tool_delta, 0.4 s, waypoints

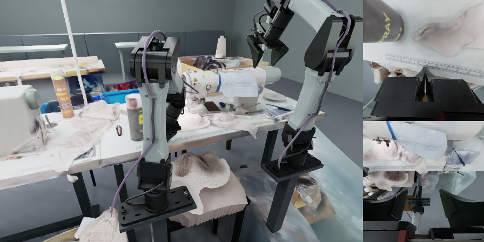R 337 167 844, -17 88 45, 94 0 35, 87. L -70 462 724, -35 87 36, 88 16 45, 0. Camera 480, 0 46 89, 100 0 0

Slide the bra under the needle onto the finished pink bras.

R500500500 L523507481497498500500
